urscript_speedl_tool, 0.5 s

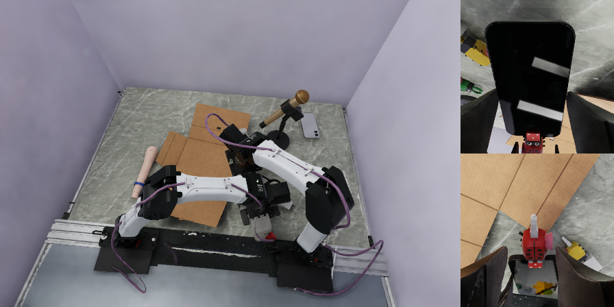R 74 810 421, 3 93 37, 95 -13 28, 53. L 111 852 327, 16 98 15, -95 19 -24, 72. Camera 924, 2 85 53, 100 -2 0

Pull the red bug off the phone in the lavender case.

speedl(in_tool([0.001, 0.001, 0.000, 0.00, 0.00, 0.00]), a=5) # right
rq_move(100) # right
speedl(in_tool([0.000, 0.000, 0.000, 0.00, 0.00, 0.00]), a=5) # left
rq_move(164) # left
